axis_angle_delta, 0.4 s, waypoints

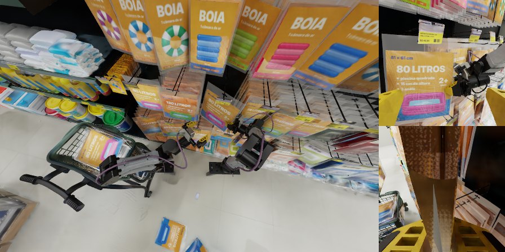R 296 -248 995, 62 75 -21, 75 -65 -9, 16. L 167 -43 1138, 60 -78 17, -80 -60 10, 94. Camera -90 7 1731, 43 2 -90, 3 -100 -1

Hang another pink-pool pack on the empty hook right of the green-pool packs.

right position: 0.6 -0.5 0.0; rotation: -0.85 -0.53 -0.09 3.1; gripper: 0.0
left position: 0.0 0.0 0.0; gripper: 9.4
